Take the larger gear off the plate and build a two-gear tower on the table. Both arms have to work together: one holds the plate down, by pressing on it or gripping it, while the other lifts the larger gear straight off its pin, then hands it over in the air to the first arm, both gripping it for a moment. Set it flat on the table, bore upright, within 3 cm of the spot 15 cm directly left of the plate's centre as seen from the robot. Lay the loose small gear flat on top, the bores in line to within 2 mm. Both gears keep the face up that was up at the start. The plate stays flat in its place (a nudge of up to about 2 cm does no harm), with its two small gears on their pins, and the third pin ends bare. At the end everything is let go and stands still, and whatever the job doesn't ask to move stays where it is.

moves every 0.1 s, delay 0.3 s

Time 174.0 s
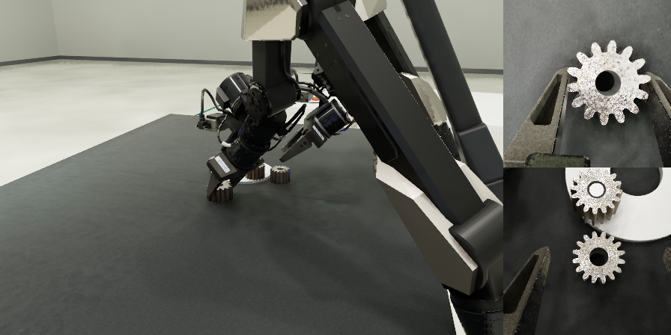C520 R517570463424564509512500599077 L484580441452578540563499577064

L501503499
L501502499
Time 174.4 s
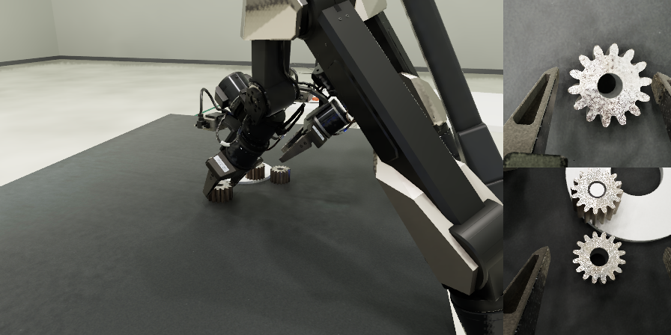C520 R517570463424564509512500599077 L484580440452578540563499577066

hold
hold
R499507500 L503492498
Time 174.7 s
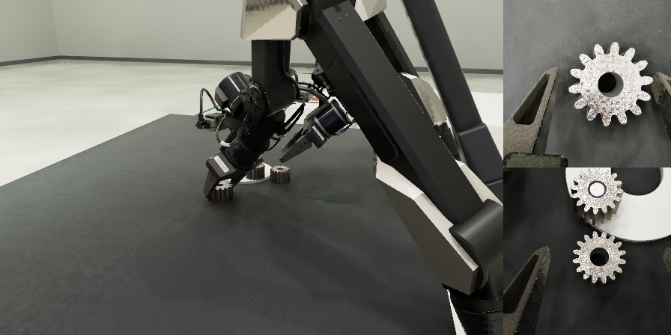C520 R517570463424564509512500599077 L484580440452579539563500577066

R498514499 L507483495
R497521499 L509473493
R496525500 L511467493
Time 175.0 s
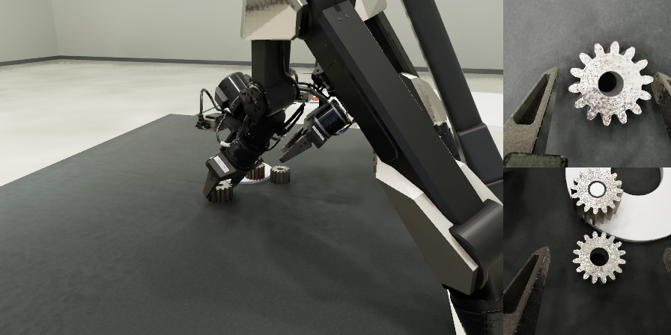C520 R517570463424564509512500599077 L485580440453579539564500577066

R496523501 L509473494
R497520501 L507480496
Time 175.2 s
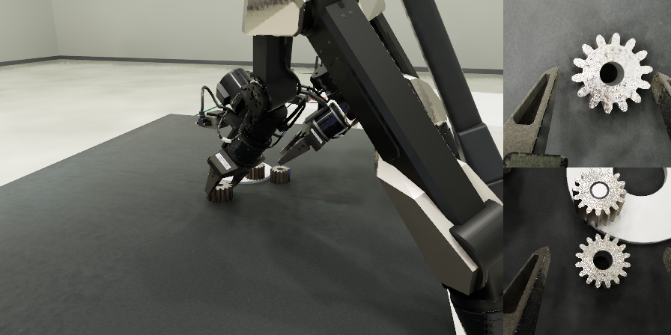C520 R516573462423563509513501599077 L486577439453579538563500577066

R499514500 L504489498
R500510500 L502495500
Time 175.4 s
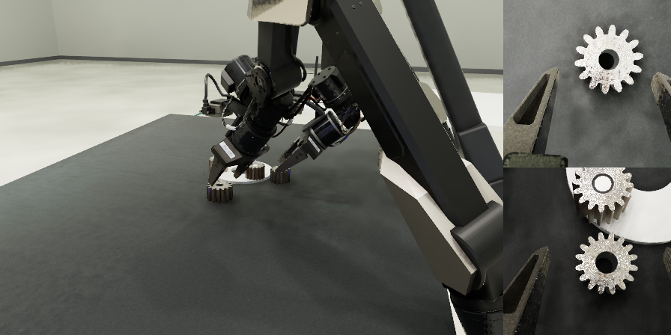C520 R515577462423564509513501599077 L488572437453579539563500577066

R500505500 L501498500
R500503501 L501498500
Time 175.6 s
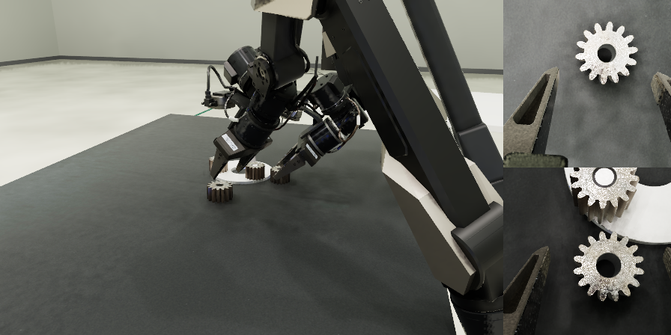C520 R514580463424564510513501599077 L489569436453579539563500577066

L501498500
hold
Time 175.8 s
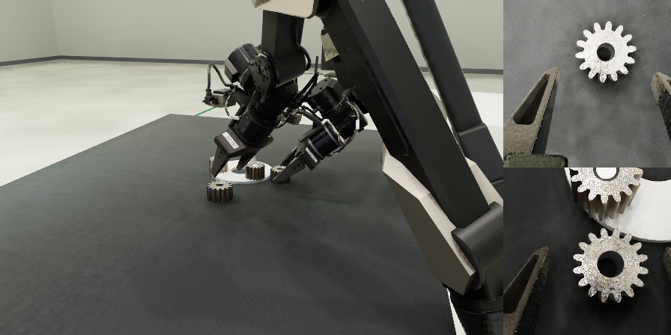C520 R514582463424564510513500599077 L489568436453579539564500577066

hold
hold
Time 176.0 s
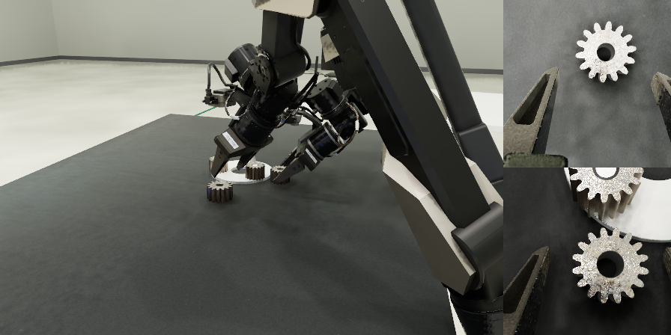C520 R514582463424564510513500599077 L489568436453579539563499577066

hold
hold
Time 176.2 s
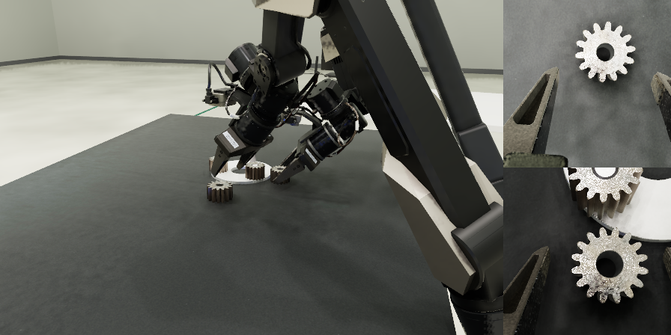C520 R514582463424564510513500599077 L489568436453579539563499577066

hold
R500500500500500500460
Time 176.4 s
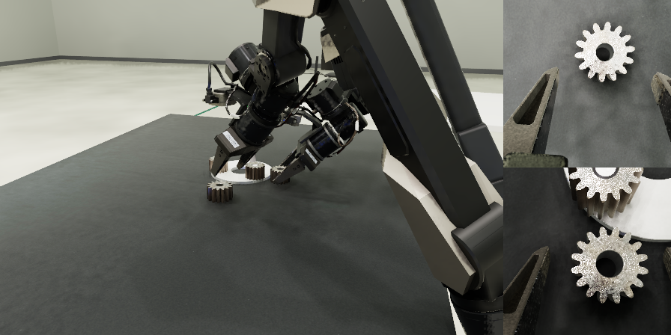C520 R514582463424564510513500599077 L489568436453579539563499577066

R500500500500500500460
R500500500500500500460
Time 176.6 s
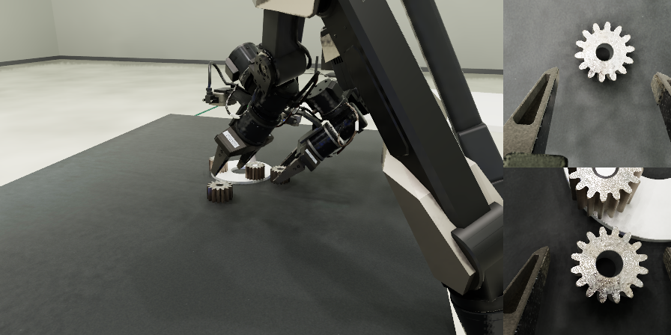C520 R514582463424564509512500599077 L489568436453579539563499577066

R500500500500500500460
R500500500500500500460
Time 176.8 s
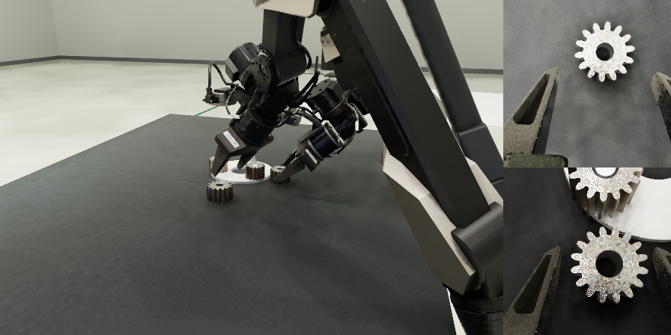C520 R514582463424564509512500599053 L489568436453579539563499577066

R500500499500500500460
R500500499500500500460
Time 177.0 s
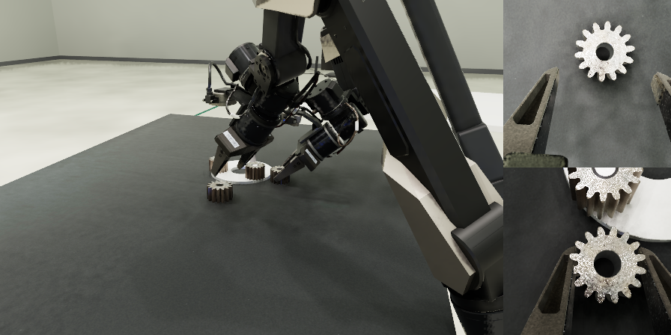C520 R514582463424564509512500599043 L489568436453579539563499577066

hold
hold
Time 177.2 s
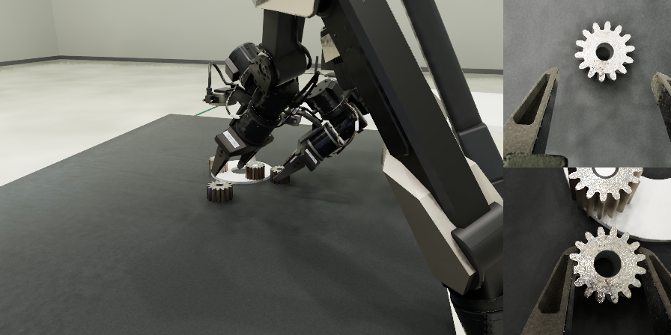C520 R514582463424564509512500599043 L489568436453579539563499577066

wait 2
R498488499 L497495491501499501500
R497476497 L493490482501497501500
R488462488499498500490 L488482467502495502500
R475449479497499503490 L486476458503495502500
R461459468496498504490 L489472448504494503500
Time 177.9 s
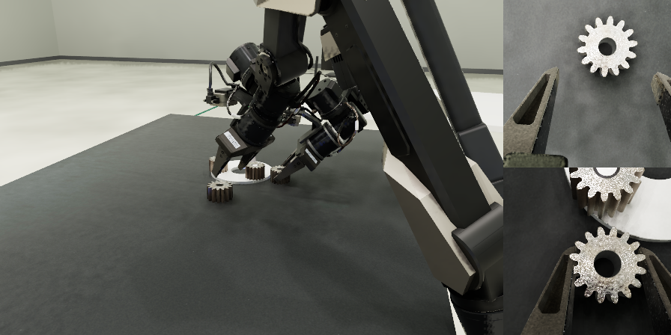C520 R515581462426566510510496599043 L489567433452579539563500578066

R454478459496496503490 L491470443504493504500
R458498459498496502490 L497471441503492504500
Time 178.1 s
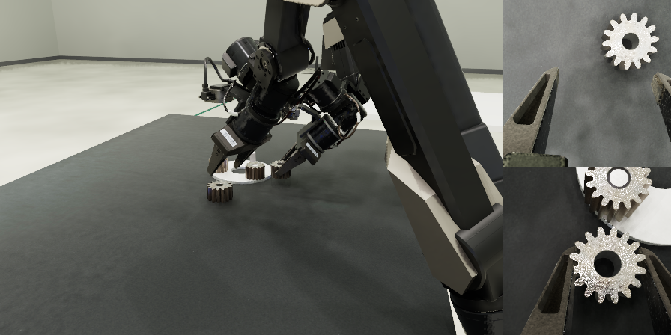C520 R513576460426567509508496600043 L487564428451578538561499579066

R465510464 L501472441503492505500
R476511475 L509475441504493505500
